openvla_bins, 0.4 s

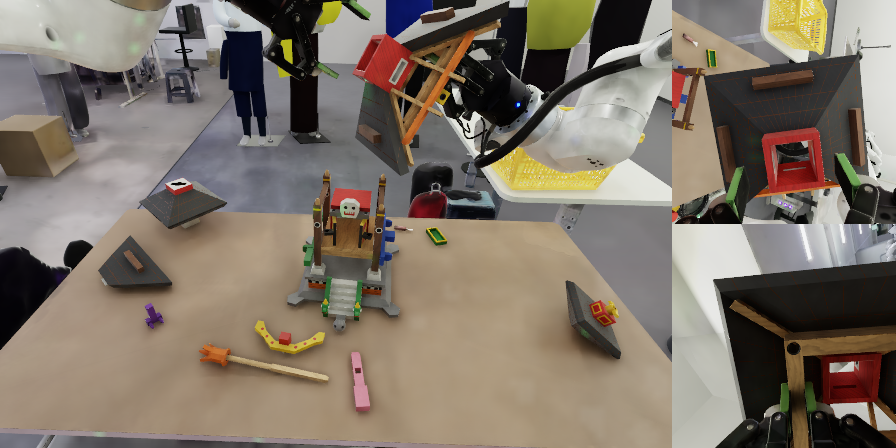R 151 -254 547, -84 -38 -38, -49 82 28, 15. L 19 -248 516, 77 26 59, 49 -83 -27, 82. Camera 577, 2 -82 -57

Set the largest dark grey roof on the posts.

128 128 128 128 128 128 1 131 128 129 128 128 128 239
